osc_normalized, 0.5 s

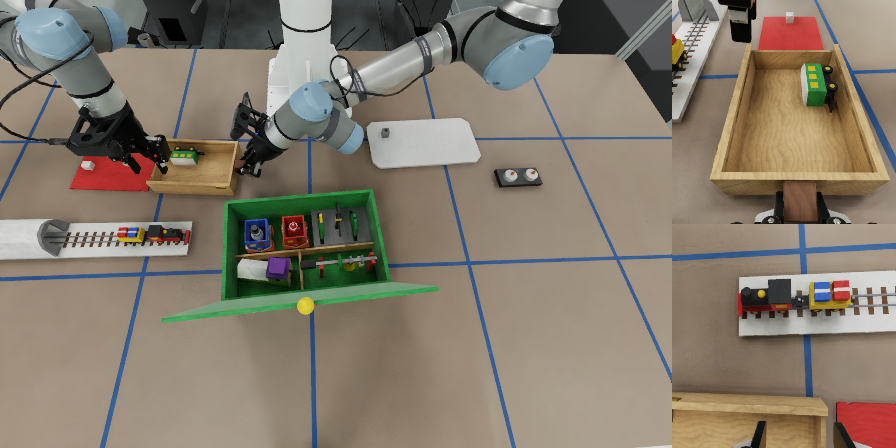R 369 -382 98, 13 1 -99, -5 -100 -1, 60. L 321 -185 37, -5 -64 -76, -100 7 0, 27. Camera 804 7 707, -41 7 -91, 6 100 5

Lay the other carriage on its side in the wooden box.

[0.136, -0.068, -0.009, -0.023, -0.363, 0.002, -0.38, 0.000, 0.000, 0.000, 0.000, 0.000, 0.000, 1.00]
